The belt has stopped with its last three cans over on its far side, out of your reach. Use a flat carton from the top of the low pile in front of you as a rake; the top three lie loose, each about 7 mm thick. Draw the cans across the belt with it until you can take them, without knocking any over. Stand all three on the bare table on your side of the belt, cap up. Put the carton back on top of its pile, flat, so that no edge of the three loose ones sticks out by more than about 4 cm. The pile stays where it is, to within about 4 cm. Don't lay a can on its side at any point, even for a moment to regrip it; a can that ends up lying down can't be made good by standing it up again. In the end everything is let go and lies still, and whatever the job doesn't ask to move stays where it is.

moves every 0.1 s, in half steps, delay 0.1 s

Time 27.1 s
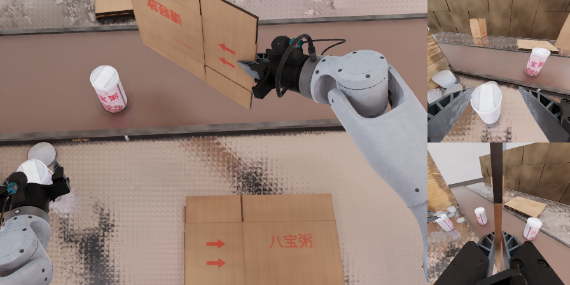C566 R515668370428545553562507578005e595648266 L409703326474550582595500530082e388628219

R541466515500506500497 L525494538
R543478517500508500497 L527494540502506500500
R551484520500510500497 L532496549500508500500
R566486525500512500497 L542494559500510500500
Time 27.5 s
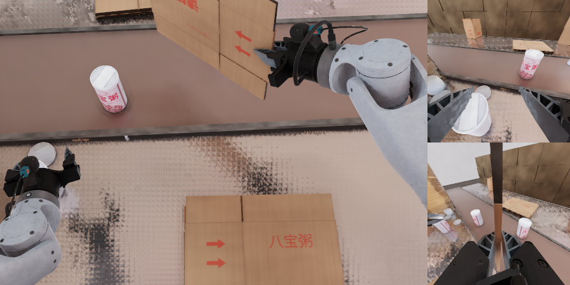C566 R523662373431545556566507575005e597645266 L414703334478550583597499526082e390628226

R566488525500510500497 L539492561502508502500
R566494525500512500497 L539494561502508502500e521516546
R566494525500512500497 L542496559500510500500e521516542
R570496525500510500497 L542498557500508500500
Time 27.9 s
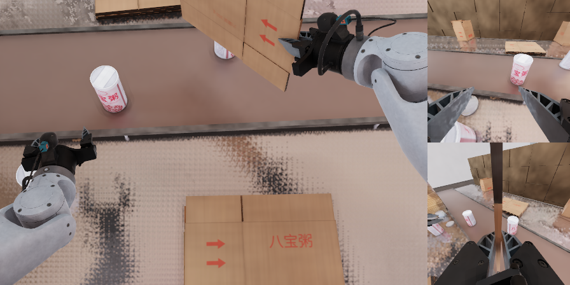C566 R536660378436546561571507570005e599642265 L423702348484550585598500519082e394630238

R574494528500508500497 L542498559500506500500
R574498528500508500497 L542496559500506500500
R554496522500506500497 L529496544
R545498517500504498497 L525498536500504500500
